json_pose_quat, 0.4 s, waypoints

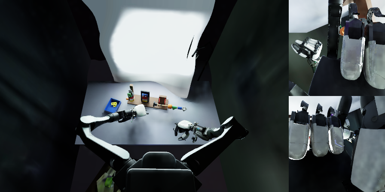R 234 -177 74, -56 73 -40, -83 -52 20, 20, tips 43 100 72, 45 52 77, 22 79 11, 36 77 -2, 48 76 -19. L 403 129 47, -1 -1 -100, 47 -88 0, 57, tips 14 -115 84, 19 -32 85, 16 -73 18, 32 -72 8, 49 -71 -4. Camera -127 50 1248, 51 3 -86, 6 -100 0
{"right": {"position": [0.234, -0.177, 0.074], "rotation": [0.185, -0.705, 0.453, 0.514], "gripper": 0.020, "thumb": [0.043, 0.100, 0.072], "index": [0.045, 0.052, 0.077], "middle": [0.022, 0.079, 0.011], "ring": [0.036, 0.077, -0.002], "little": [0.048, 0.076, -0.019]}, "left": {"position": [0.403, 0.129, 0.047], "rotation": [0.003, 0.970, 0.241, -0.005], "gripper": 0.057, "thumb": [0.014, -0.115, 0.084], "index": [0.019, -0.032, 0.085], "middle": [0.016, -0.073, 0.018], "ring": [0.032, -0.072, 0.008], "little": [0.049, -0.071, -0.004]}}

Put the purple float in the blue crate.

{"right": {"gripper": 0.027, "index": [0.045, 0.053, 0.077]}, "left": {"position": [0.427, 0.143, 0.027], "rotation": [0.001, 0.969, 0.246, -0.010], "gripper": 0.064, "thumb": [0.014, -0.114, 0.084]}}
